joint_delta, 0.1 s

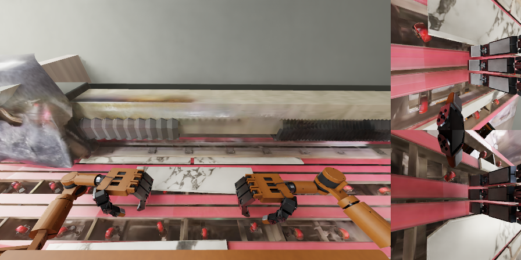R joints 122 -43 -125 -76 -34 -79 95, 299 -279 51, -32 -7 -94, -71 -64 29, 49, tips -131 -51 133, -149 -107 131, -127 -136 130, -104 -161 117. L joints -95 -65 -98 72 -111 -107 -90, 327 294 47, -28 12 -95, 64 -72 -28, 49, tips -132 58 130, -143 115 128, -117 140 127, -93 165 116. Torso joints 622. Base. Camera 84 1 716, 77 -1 -63, 0 -100 1

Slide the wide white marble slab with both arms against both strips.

R500497498507499497494499t500500500i500500500m500500500r499499500 L499499502494501500506499t500500500i501500500m499501500r500500500 B500500500
